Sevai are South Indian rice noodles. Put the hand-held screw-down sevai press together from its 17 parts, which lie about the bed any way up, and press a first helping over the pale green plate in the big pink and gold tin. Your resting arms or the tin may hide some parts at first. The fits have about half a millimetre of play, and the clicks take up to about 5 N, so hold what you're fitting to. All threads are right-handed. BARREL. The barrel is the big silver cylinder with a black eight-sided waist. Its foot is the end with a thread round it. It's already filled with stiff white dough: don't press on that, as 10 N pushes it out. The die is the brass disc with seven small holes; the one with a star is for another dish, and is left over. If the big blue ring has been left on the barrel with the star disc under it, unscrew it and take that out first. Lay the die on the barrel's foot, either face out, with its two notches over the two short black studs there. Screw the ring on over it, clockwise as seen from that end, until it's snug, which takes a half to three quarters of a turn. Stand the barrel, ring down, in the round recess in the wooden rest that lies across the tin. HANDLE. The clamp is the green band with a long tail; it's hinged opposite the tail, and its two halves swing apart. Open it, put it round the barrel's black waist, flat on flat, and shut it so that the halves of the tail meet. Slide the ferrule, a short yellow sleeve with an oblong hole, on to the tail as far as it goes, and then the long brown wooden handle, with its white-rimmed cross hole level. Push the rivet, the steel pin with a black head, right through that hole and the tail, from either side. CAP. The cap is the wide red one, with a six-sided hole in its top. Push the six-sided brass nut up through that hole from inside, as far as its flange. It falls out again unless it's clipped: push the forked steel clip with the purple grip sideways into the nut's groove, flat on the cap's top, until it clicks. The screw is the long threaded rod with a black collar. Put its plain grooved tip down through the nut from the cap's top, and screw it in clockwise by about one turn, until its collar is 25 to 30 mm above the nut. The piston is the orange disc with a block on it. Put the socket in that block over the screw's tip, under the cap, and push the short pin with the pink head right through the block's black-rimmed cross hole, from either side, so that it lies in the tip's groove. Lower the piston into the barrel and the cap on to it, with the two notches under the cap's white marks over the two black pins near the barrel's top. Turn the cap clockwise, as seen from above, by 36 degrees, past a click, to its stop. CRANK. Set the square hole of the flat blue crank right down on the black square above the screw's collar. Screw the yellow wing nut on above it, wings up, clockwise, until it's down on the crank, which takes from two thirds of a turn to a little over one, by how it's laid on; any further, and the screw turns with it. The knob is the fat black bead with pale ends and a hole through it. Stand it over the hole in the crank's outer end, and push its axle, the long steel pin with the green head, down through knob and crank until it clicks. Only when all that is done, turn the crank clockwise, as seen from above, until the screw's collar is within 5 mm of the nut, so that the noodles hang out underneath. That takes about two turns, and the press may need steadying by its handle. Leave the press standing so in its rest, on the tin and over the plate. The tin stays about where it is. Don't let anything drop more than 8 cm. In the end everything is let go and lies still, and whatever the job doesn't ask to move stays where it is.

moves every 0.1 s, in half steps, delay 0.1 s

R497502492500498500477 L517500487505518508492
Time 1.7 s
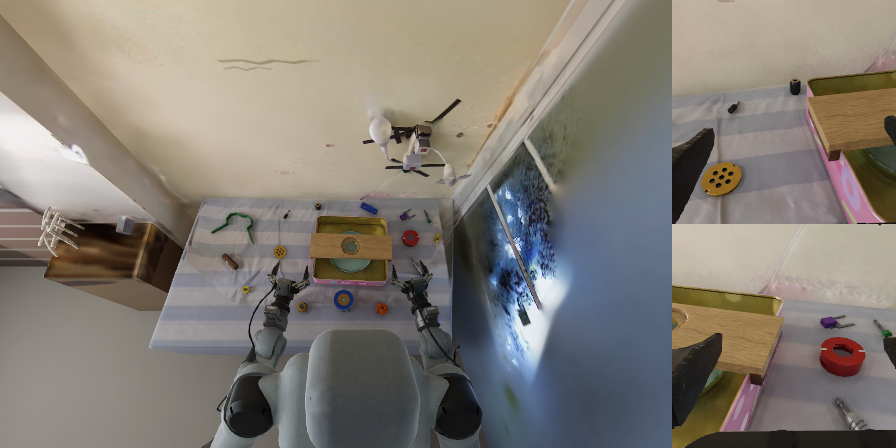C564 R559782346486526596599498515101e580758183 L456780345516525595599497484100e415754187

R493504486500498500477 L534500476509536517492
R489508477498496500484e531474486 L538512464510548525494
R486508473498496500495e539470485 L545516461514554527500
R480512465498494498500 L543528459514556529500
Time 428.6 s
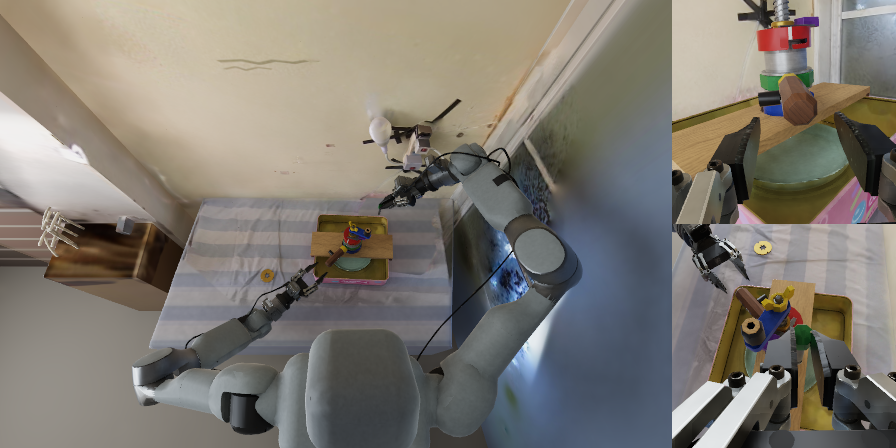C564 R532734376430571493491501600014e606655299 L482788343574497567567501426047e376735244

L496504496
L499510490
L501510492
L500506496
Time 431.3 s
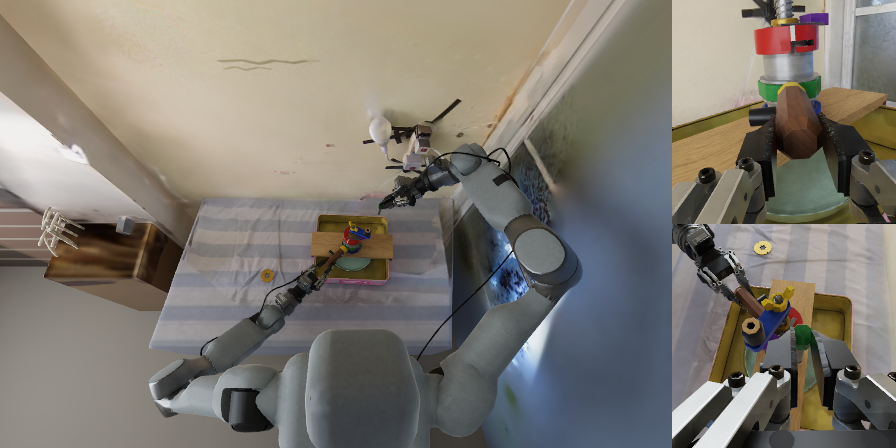C564 R532734376430571493491501600014e606655299 L491788349571498571571500429026e384747238

L500500500500500500488
L500500500500500500488
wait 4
R491502485500496500490
R480502471502492500490
R472504462502490500490
R474502464500490500490
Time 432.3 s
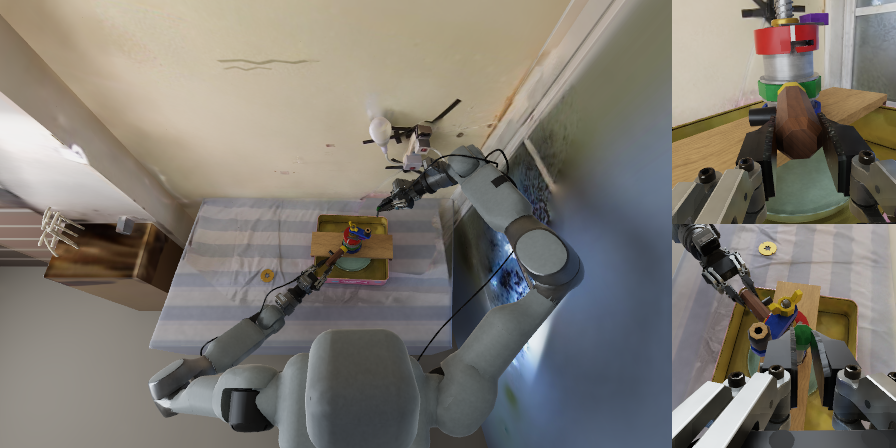C564 R529735372430571491488500599014e606654298 L491788349571498571571500429026e384747238

R480502469500492500490
R484502475500492500490
R489500483
R491502487
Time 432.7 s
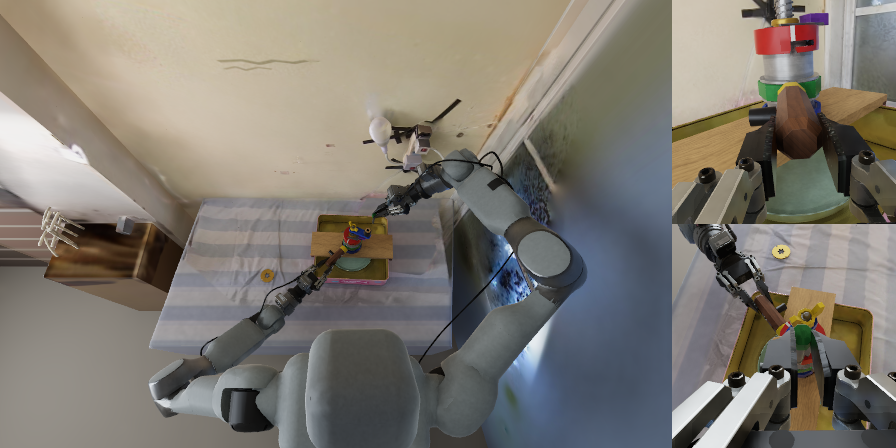C564 R526735367430571488484501599014e606653297 L491788349571498571571500429026e384747238

R489504485500496500490
R489506485
R489504487500496500490
R489504485500494500490
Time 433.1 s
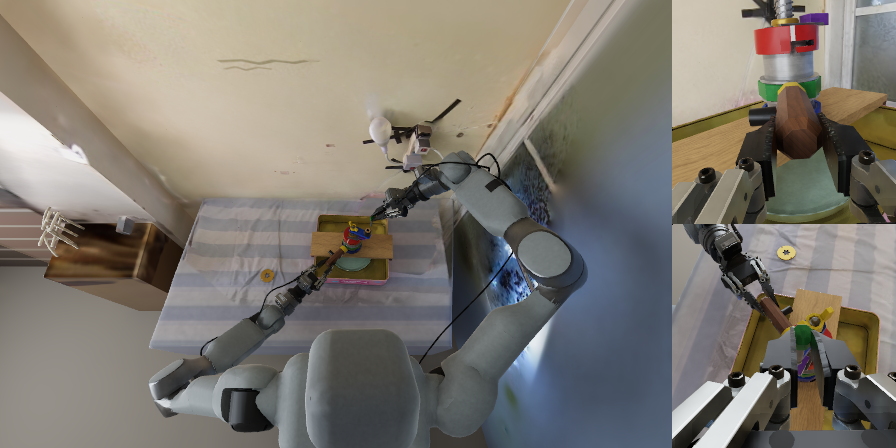C564 R524736365430571486482501598014e606653297 L491788349571498571571500429026e384747238

R491504487
R493502491
R494502496
R496500498
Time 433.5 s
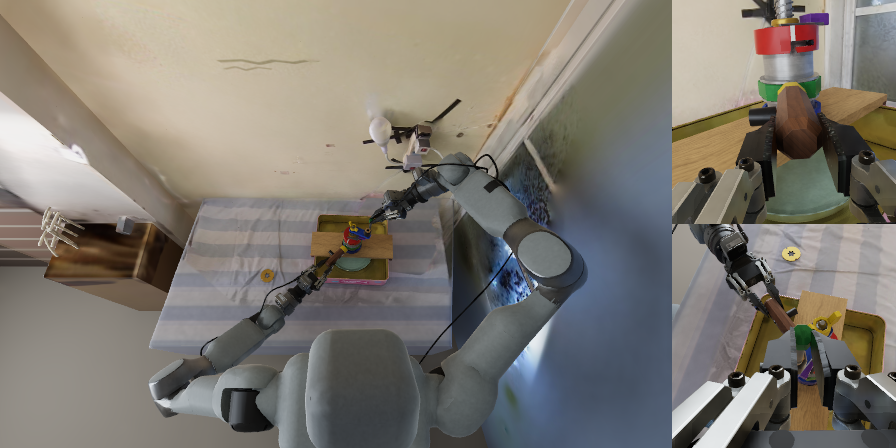C564 R524736364431570485481501598014e606653297 L491788349571498571571500429026e384747238

R496500498
R496500498
R496500498
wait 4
R498504498498502504490
R498508498495504508490
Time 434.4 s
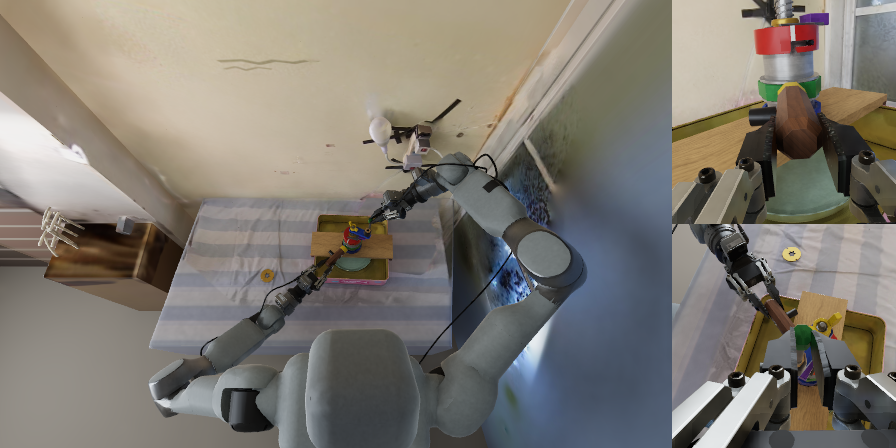C564 R523736363430570485480501598014e606653297 L491788349571499571571500429026e384747238

R500508500496504506490
R502506502
hold
hold
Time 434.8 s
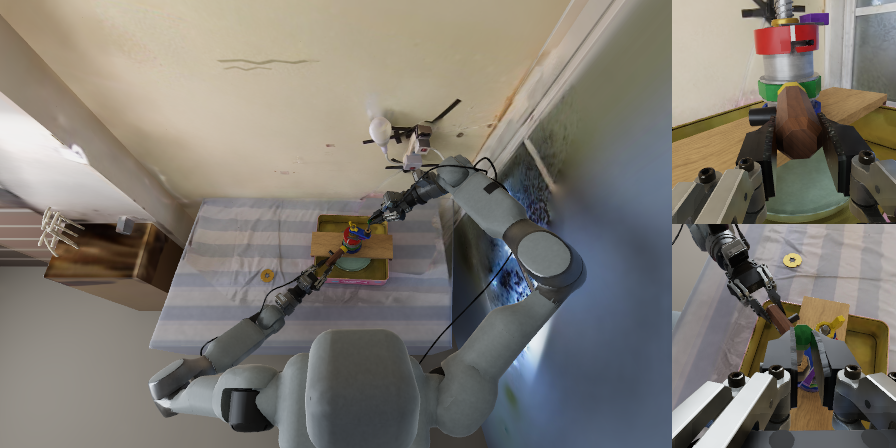C564 R523737363428568485482502598014e607654298 L491788349571498571571500429026e384747238

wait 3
R502502502
R502504500
R502506500
R502506500
R500506498
R502506500
R502512498
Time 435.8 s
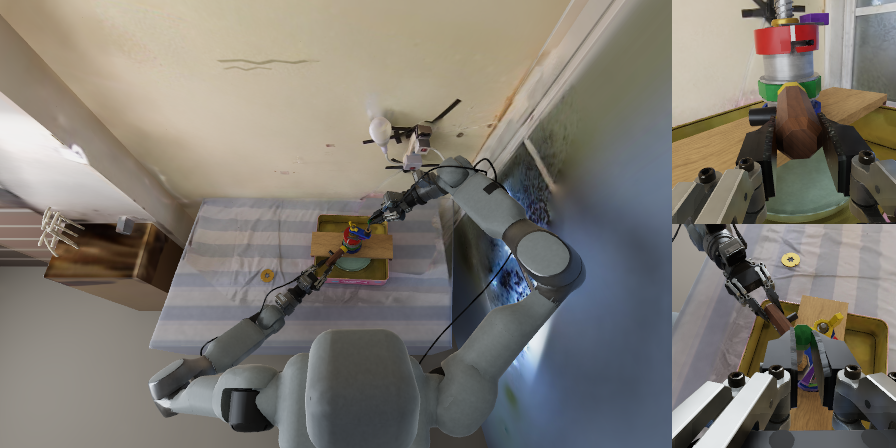C564 R523738363428568485482502598014e607655298 L491788349571498571571500429026e384747238

R500516498
R500514498
R500514496
R500516496
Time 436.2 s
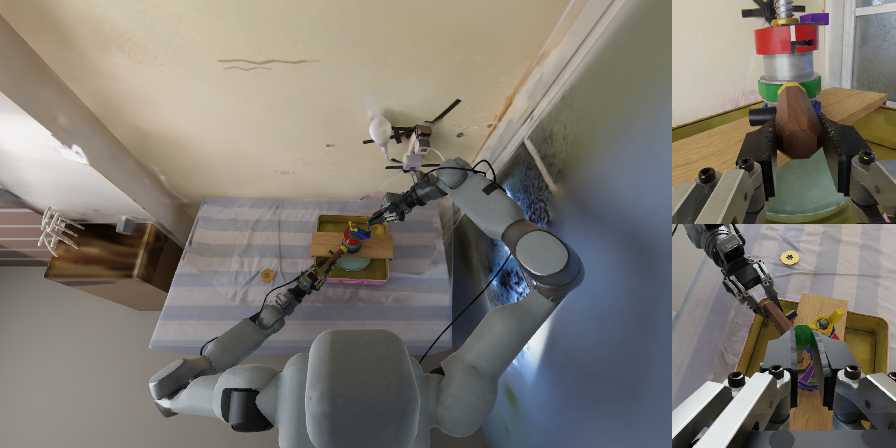C564 R523740364428568485482502598014e607656298 L491788349571499571571500429026e384747238

R500514496
R502516496
R500500500
hold
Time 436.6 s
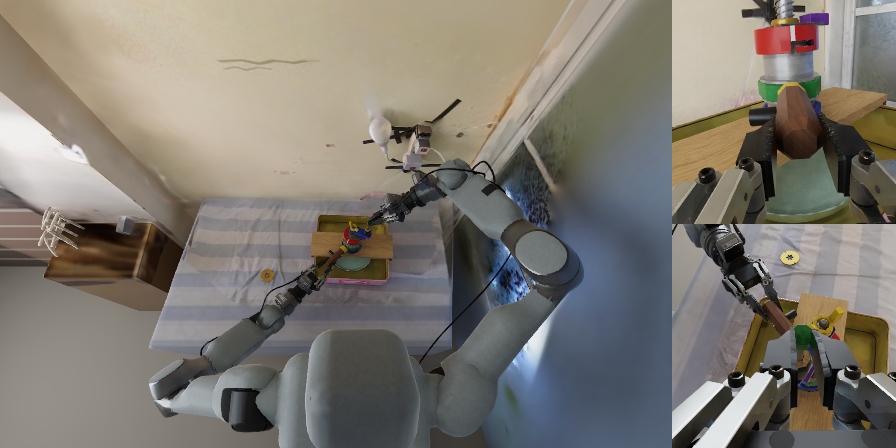C564 R523741364428568485482502598014e607656299 L491788349571499571571500429026e384747238

hold
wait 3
R498504498
R500508498
R500510498502500496490
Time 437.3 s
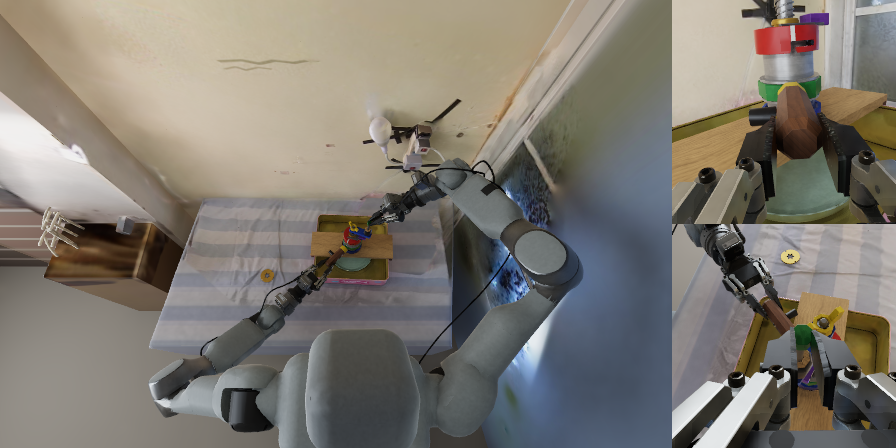C564 R523741364428568485482502598014e607656299 L491788349571499571571500429026e384747238

R500512498504500498490
R498506498504500504490
R502506498502500506490
R502510500498500506490
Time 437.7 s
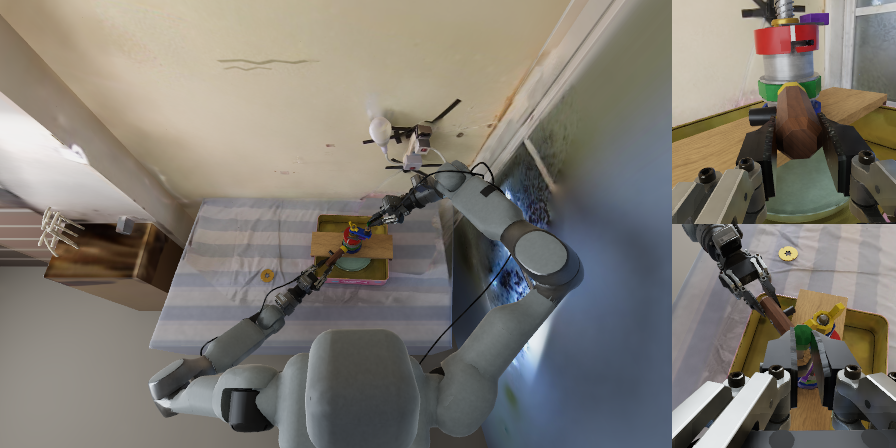C564 R523743364428568487482500598014e607656299 L491788349571498571571500429026e384747238

R500510500496500504490
R500508502494500502490
R496506502496500498490
R496508502498500494490
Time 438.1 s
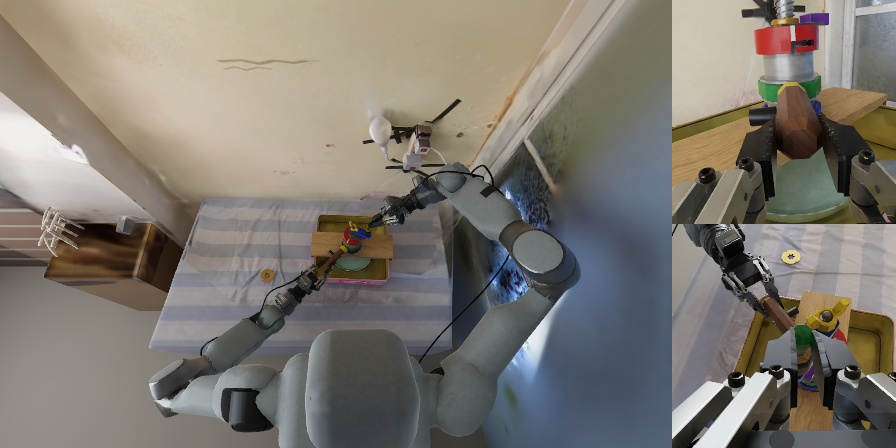C564 R523745364427566484482504598014e607658300 L491788349571498571571500429026e384747238

R500508500502500496490
R502506500506500500490
hold
R502504498
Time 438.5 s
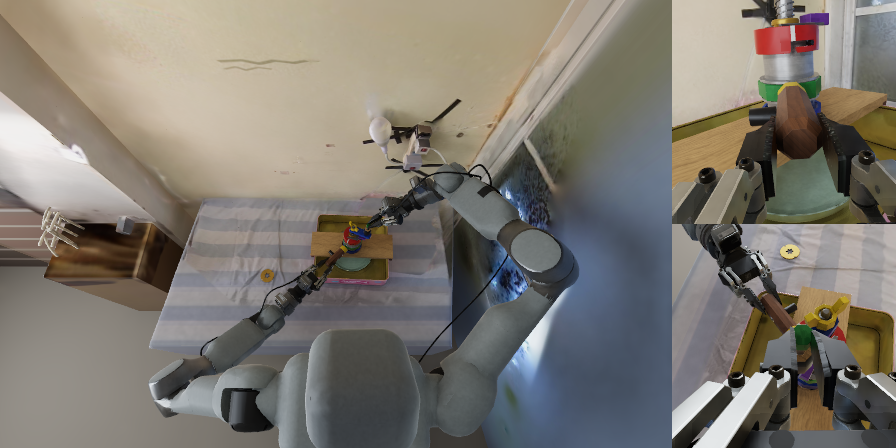C564 R522746364428568485482502598014e607658300 L491788349571498571571500429026e384747238

R502506498
R502506498
R500500500
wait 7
R500502500
R500504500
R500506500
R500508500
R500510500
R500512498
R500518498
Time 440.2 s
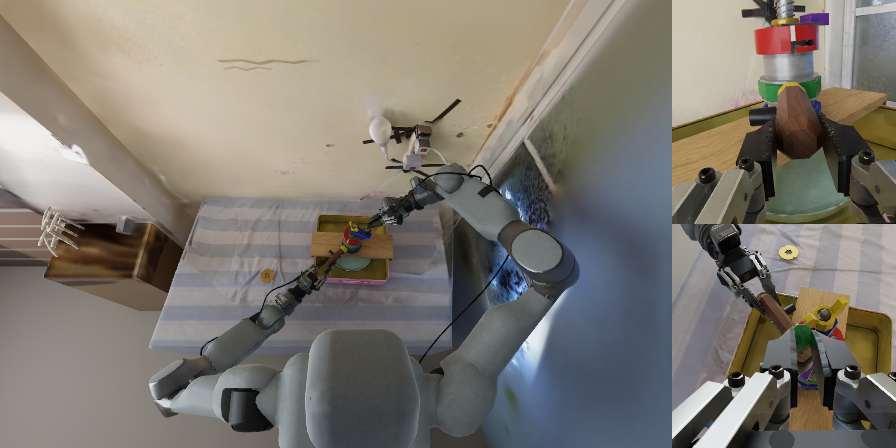C564 R522746364427567486482501598014e607658300 L491788349571498571571500429026e384747238

R500500500
R500500500500500500490
hold
hold
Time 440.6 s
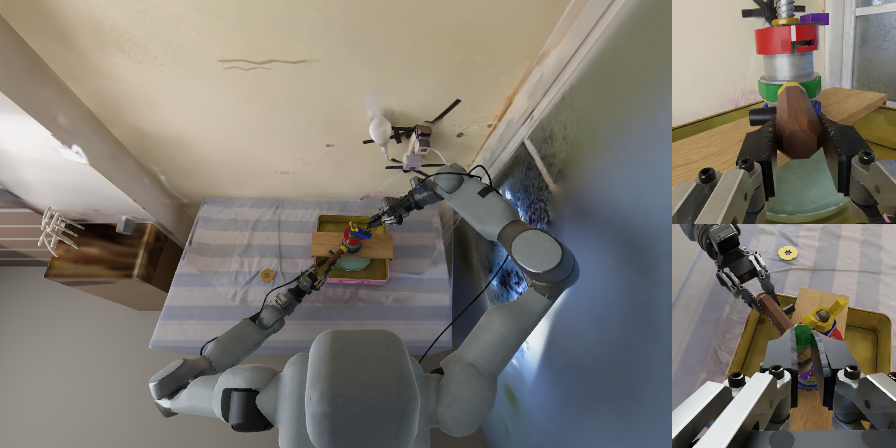C564 R522746364427567486482501598014e607658300 L491788349571498571571500429026e384747238

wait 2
R498502500498500498490
R498504500500500496490
R500504498
R502504498504500500490
R502504498504500502490
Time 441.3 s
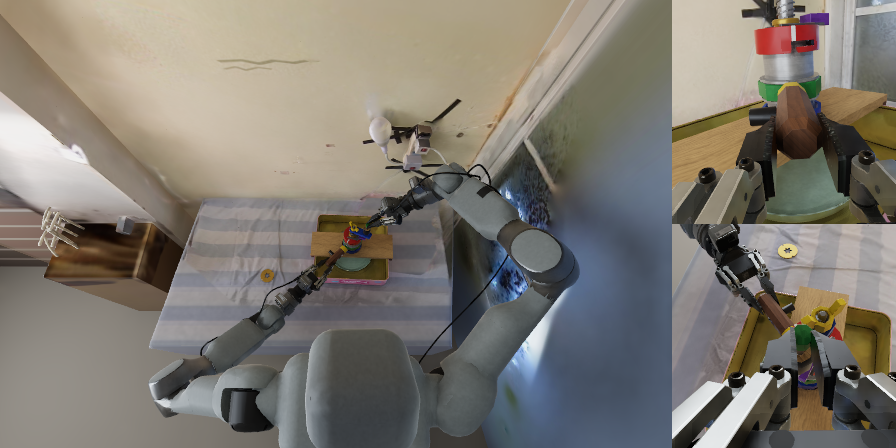C564 R522746364428568487481499598014e607658300 L491788349571498571571500429026e384747238

R504504498500500504490
R504504500498500504490
R502504500494500504490
R500504500494500500490
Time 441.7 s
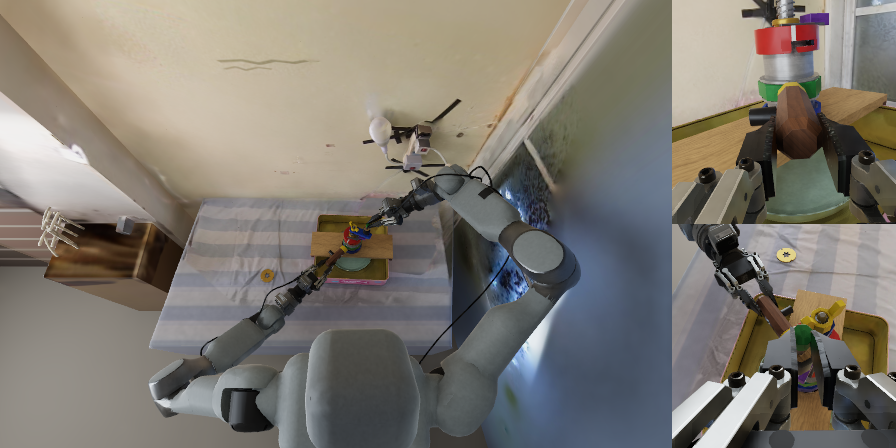C564 R522746364426566487481499598014e607659300 L491788349571498571571500429026e384747238

R500506500496500496490
R498506500496500494490
R500504498500500496490
R502502498504500500490
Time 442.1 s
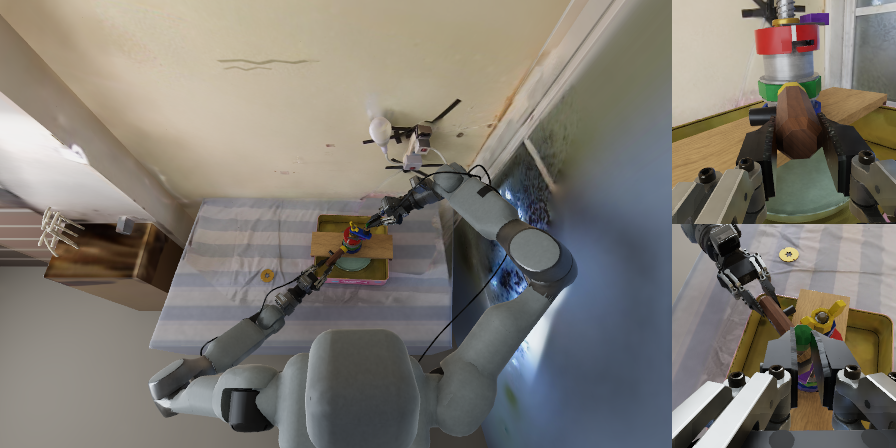C564 R521746364427567485481502598014e607659301 L491788349571499571571500429026e384747238

R502502498
R504504498
R502504498
R502504498
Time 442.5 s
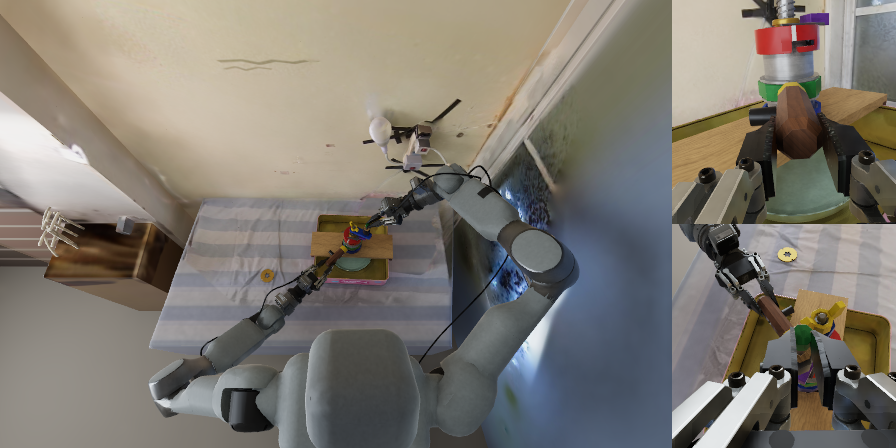C564 R521746364427567486482500598014e607659300 L491788349571498571571500429026e384747238

R500500500
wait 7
R500502500
R500504500
R500506500
R500508500
R500510500
R500512500
R500518500
R500500500
hold
hold
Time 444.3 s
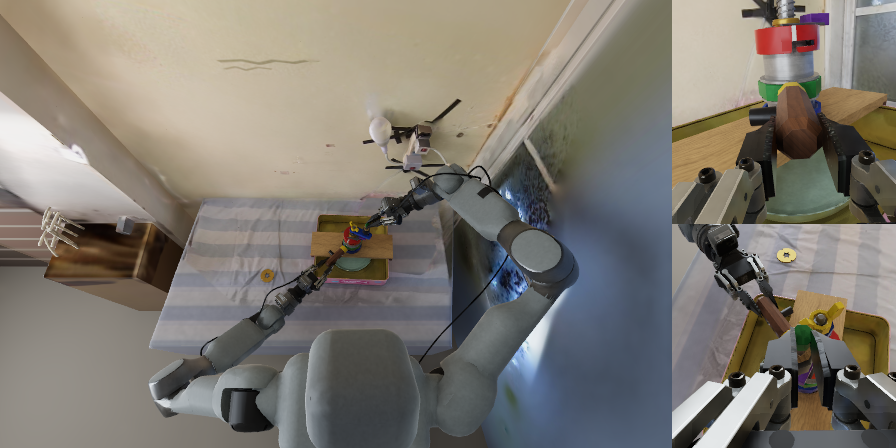C564 R521746364427567486482500598013e607659300 L491788349571498571571500429026e384747238

hold
hold
R500492500
R500482500
R500472500
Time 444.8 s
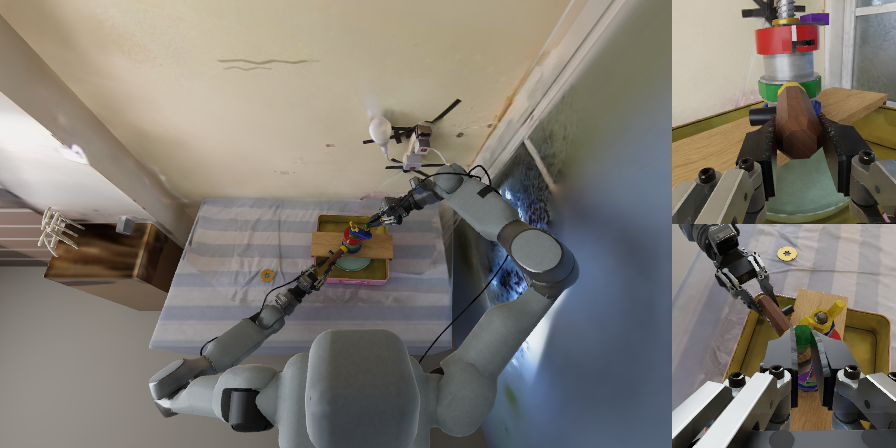C564 R522746364428567486482501598013e607658300 L491788349571498571571500429026e384747238

R498466502
R496466504
R496466504
R496464504
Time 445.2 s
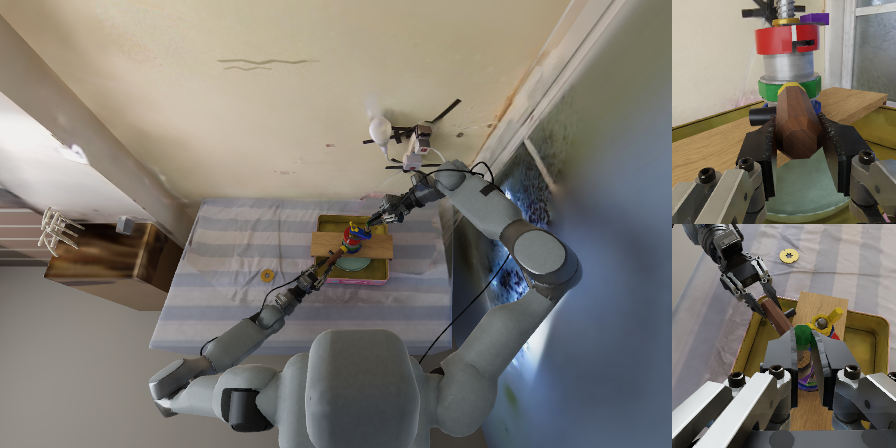C564 R522741364428568485481501598014e607656299 L491788349571498571571500429026e384747238

R498464506
R498474506
R498484506
R496490504
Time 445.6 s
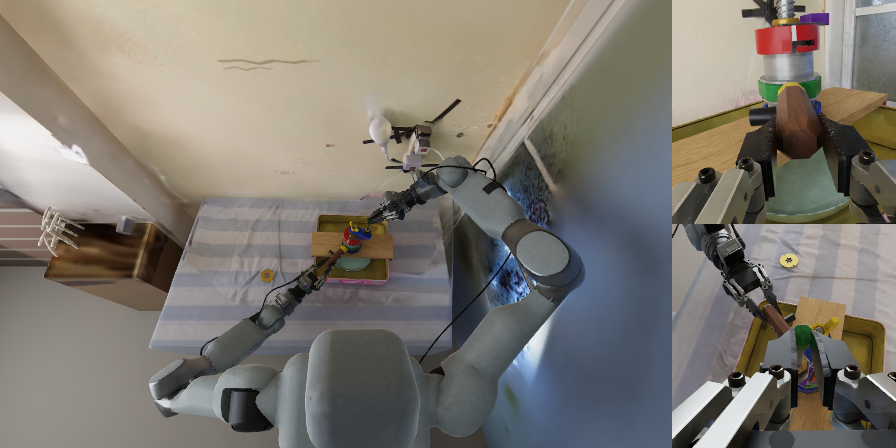C564 R522738364428568486481501598014e607655298 L491788349571498571571500429026e384747238

R496490504
R498494502
R500496502
hold
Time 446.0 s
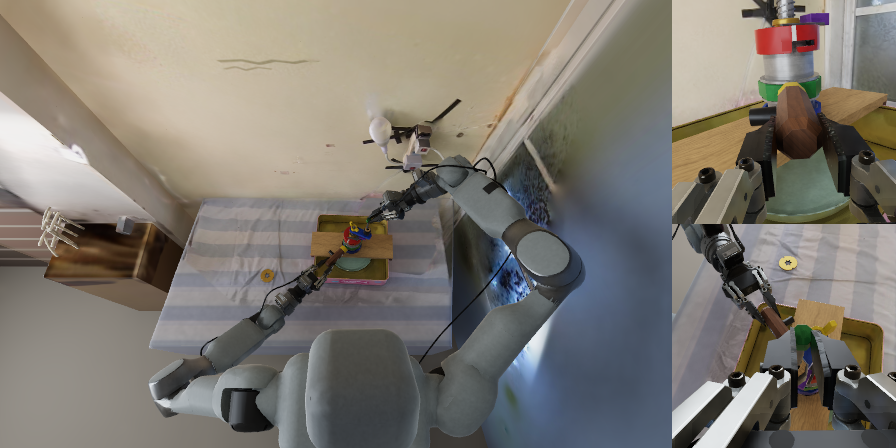C564 R522737364427567486482501598014e607655298 L491788349571498571571500429026e384747238

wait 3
R504500496
R509502493498500498490
R507504492
R503504492
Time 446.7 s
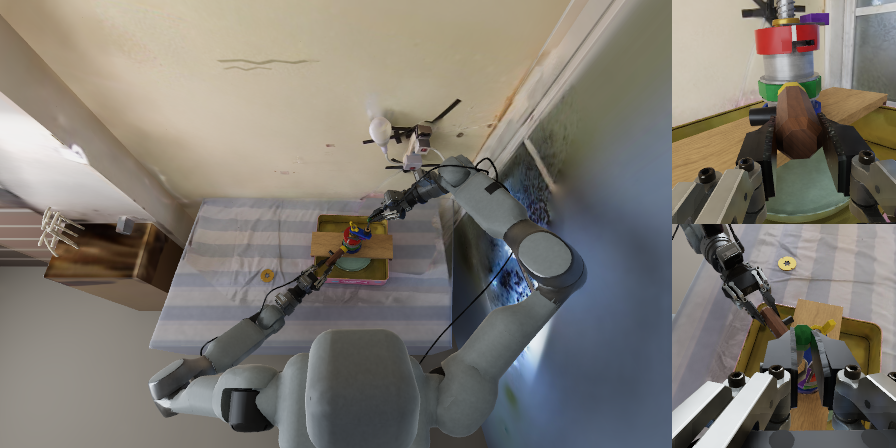C564 R523736364427567486482501598014e607654297 L491788349571498571571500429026e384747238

R500504494
R500504496
R502504496
R502504496
R500504498
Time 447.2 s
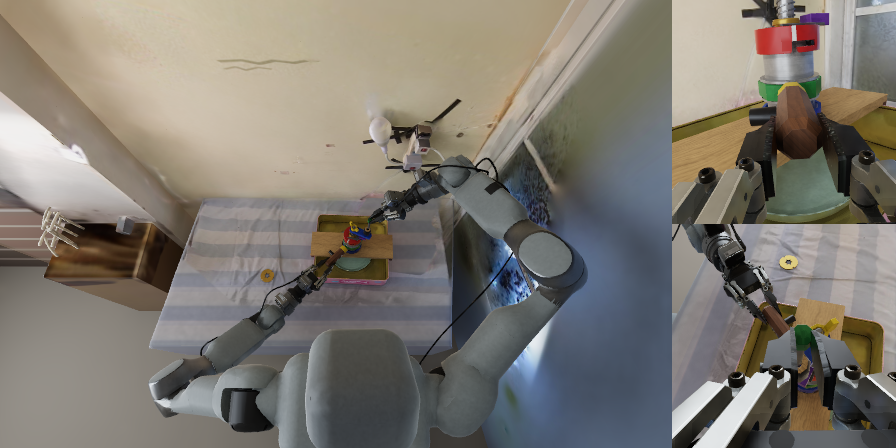C564 R523737364428568486482501598014e607654297 L491788349571498571571500429026e384747238

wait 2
R500504498498500498490
R500506498
R498506500
R500506500
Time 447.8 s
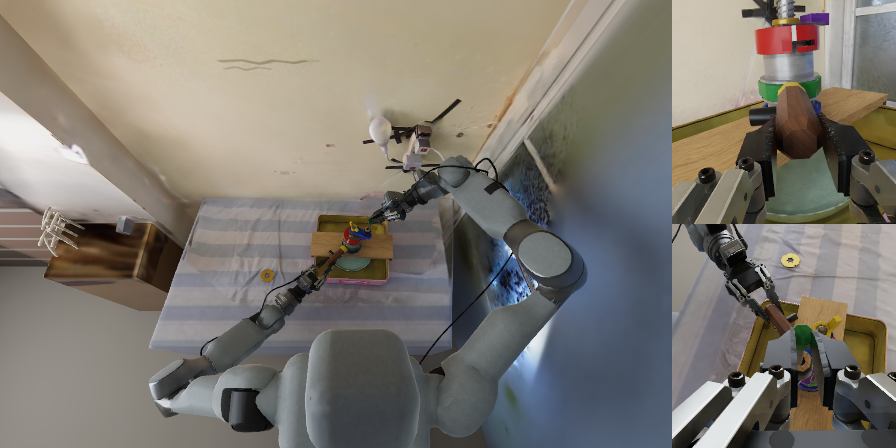C564 R523737363428568485482502598014e607654297 L491788349571498571571500429026e384747238

R500508500
R500508500
R498512502
R498518502
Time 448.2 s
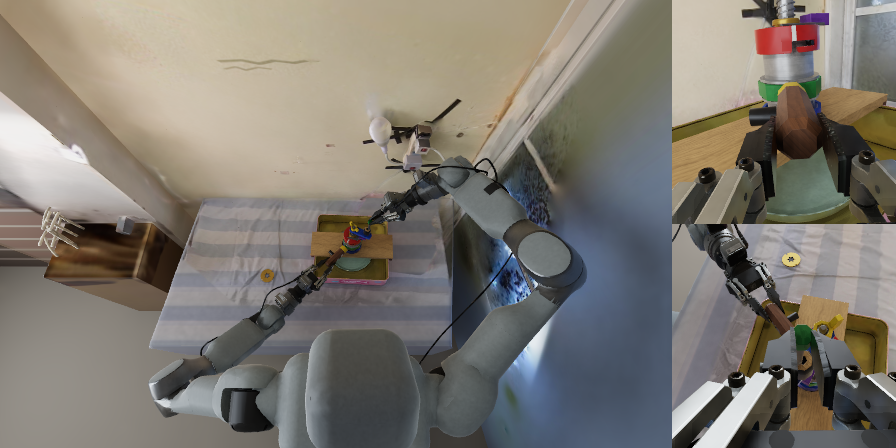C564 R523738363428568485481502598014e607654298 L491788349571498571571500429026e384747238

R500500500
R500500500500500500490
hold
hold
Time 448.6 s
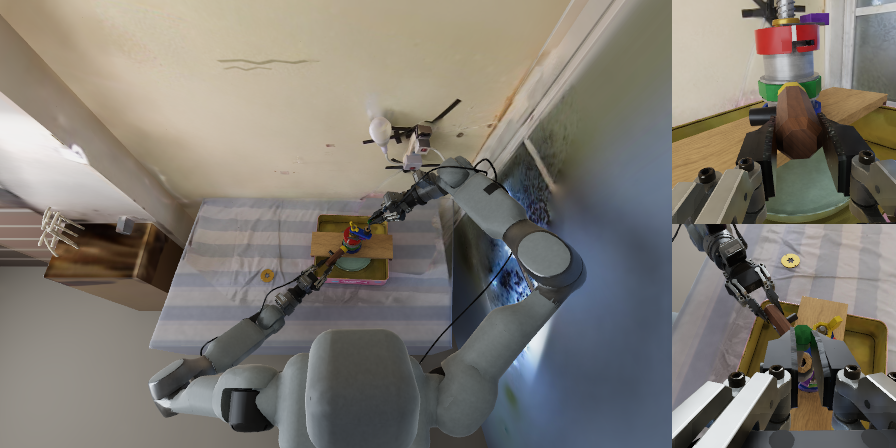C564 R523738363428568485481502598013e607655298 L491788349571498571571500429026e384747238

hold
R500496500
R500488500
R500490500
R500492502
R500496502
R500496502
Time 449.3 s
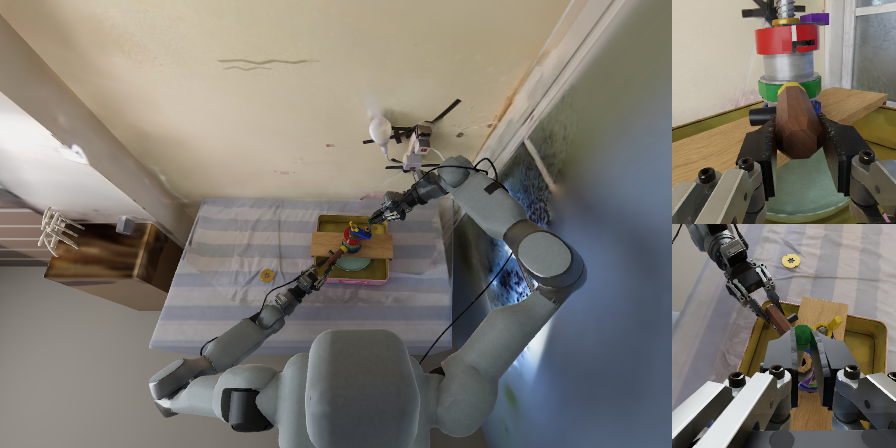C564 R523737363428568485481502598013e607654298 L491788349571498571571500429026e384747238

R498496502
R498496502
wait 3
R498498504498500502490
R498500506498500504490
R498504504
R498504500
hold
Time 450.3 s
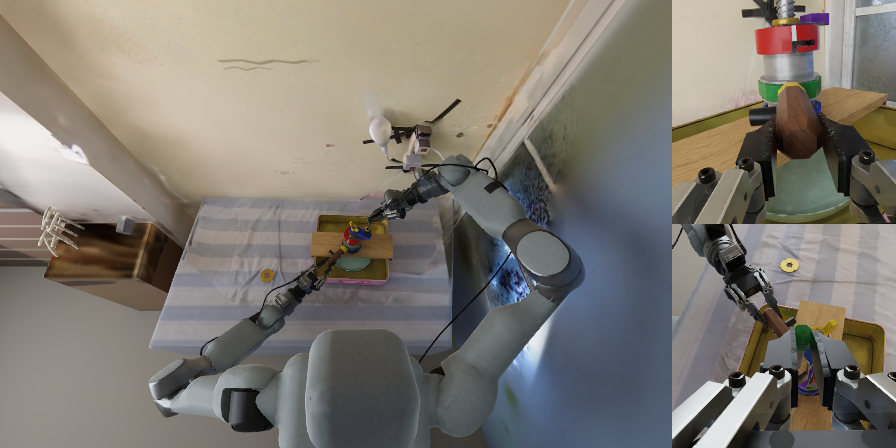C564 R522736364427566485482502598013e607655298 L491788349571498571571500429026e384747238

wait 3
R500504500
R500504500498498502490
R500506500
R500506502
R500506502
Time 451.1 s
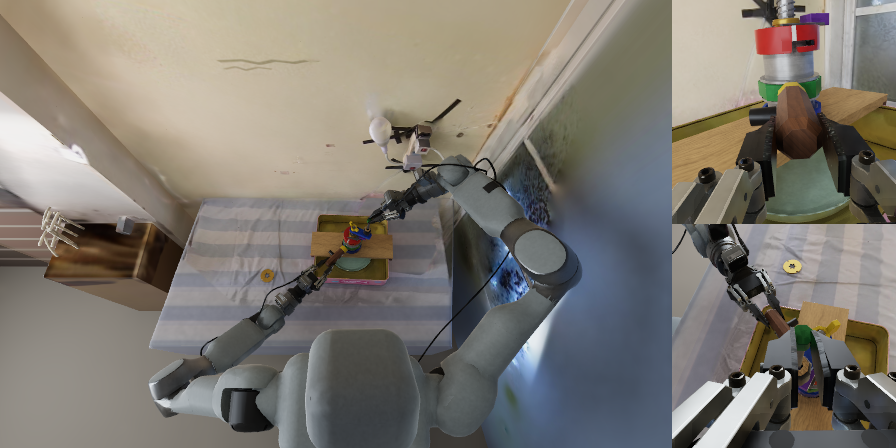C564 R522738364426566483481503598013e607656299 L491788349571498571571500429026e384747238

R500506502
R500510500
R500514502
R500514500
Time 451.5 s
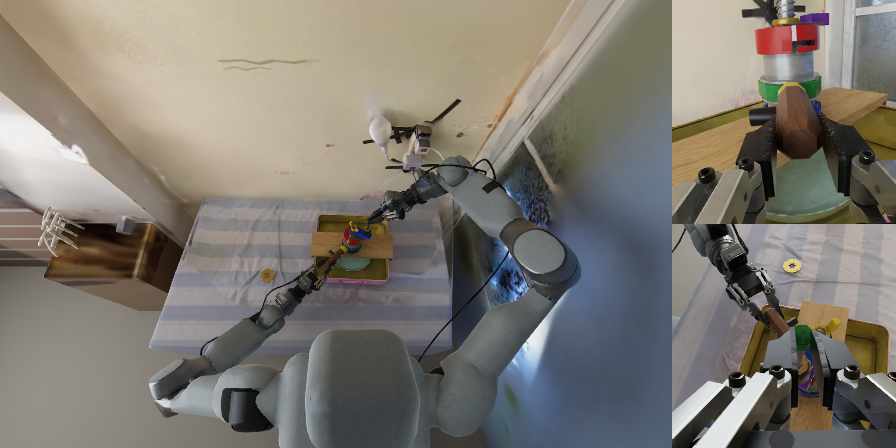C564 R522739364426565483480503598013e607657300 L491788349571498571571500429026e384747238

R500516500
R500516500
R500516498
R500514498
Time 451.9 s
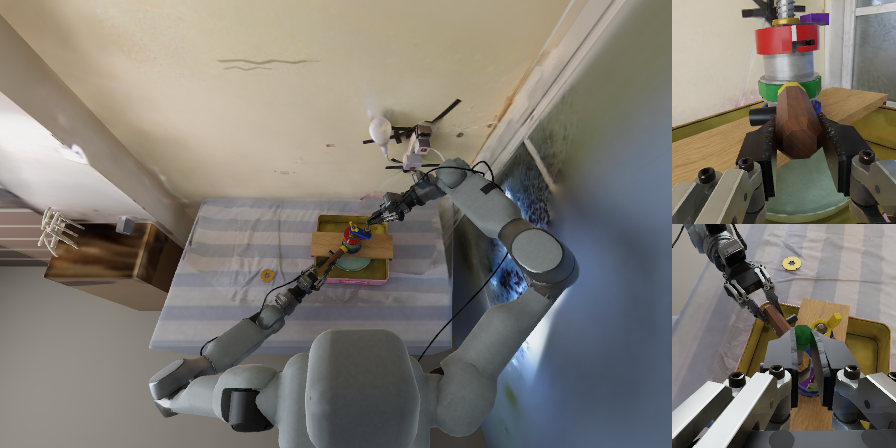C564 R522741364426565483481503598013e607658300 L491788349571498571571500429026e384747238

R500516498
R500516498
R500516498
R500516498
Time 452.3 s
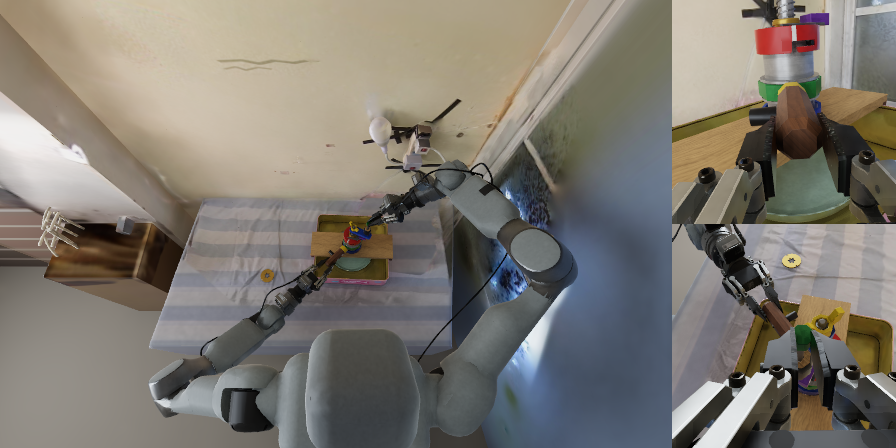C564 R522744364426565484481503598013e606659301 L491788349571498571571500429026e384747238

R500514498
R500516498
R500516500
R500516498
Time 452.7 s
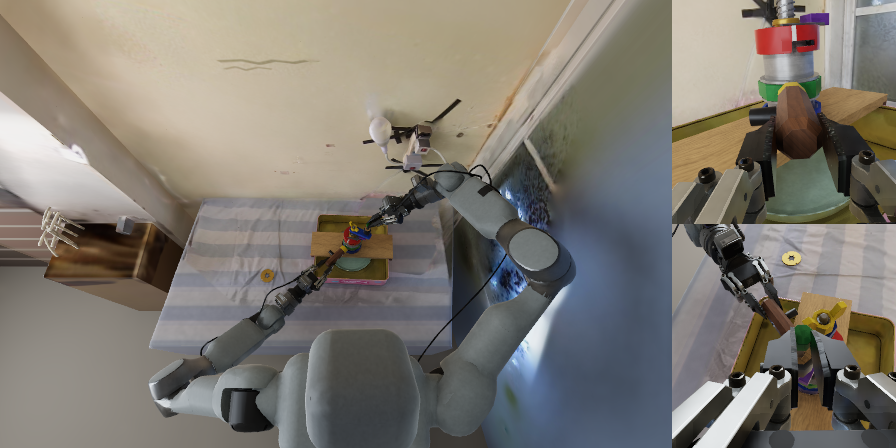C564 R522746364426565483480503598013e606660301 L491788349571498571571500429026e384747238

R500516500
R500500500
R500500500500500500490
hold
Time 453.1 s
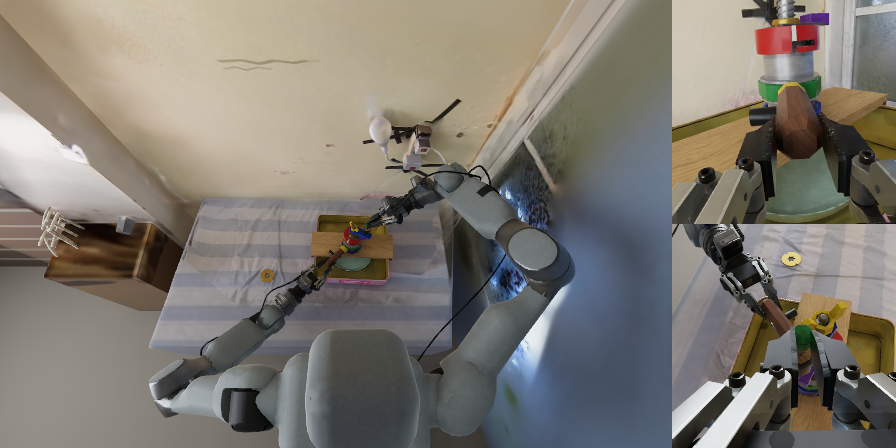C564 R522746364426565484480502598013e606660302 L491788349571498571571500429026e384747238

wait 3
R500504500498500498490
R500506498
R500506498502500496490
R502506498504500498490
R504504498504500502490
